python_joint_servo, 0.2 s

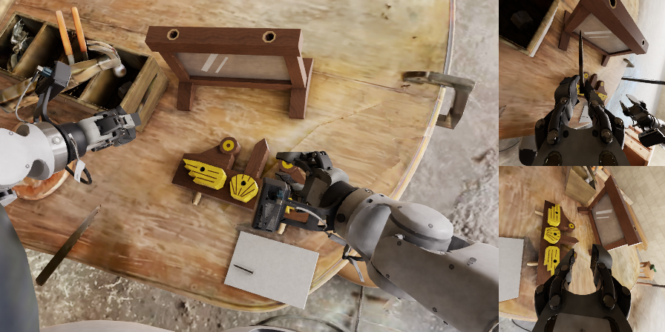R joints -19 -39 -12 -110 -66 4 2, 394 11 150, 42 83 -37, 81 -16 56, 30. L joints 17 -3 0 -129 -47 32 3, 407 276 187, 64 -24 -73, 30 -79 53, 8. Camera 179 -161 851, 26 30 -92, 27 -94 -23
right.servo_j([-0.328, -0.674, -0.201, -1.928, -1.144, 0.063, 0.043])
right.gripper.move(0.030)
left.servo_j([0.305, -0.053, -0.003, -2.244, -0.824, 0.551, 0.051])
left.gripper.move(0.008)

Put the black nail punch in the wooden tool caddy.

right.servo_j([-0.323, -0.574, -0.188, -1.994, -1.035, 0.018, 0.079])
right.gripper.move(0.031)
left.servo_j([0.300, -0.063, -0.022, -2.254, -1.022, 0.613, 0.194])
left.gripper.move(0.000)
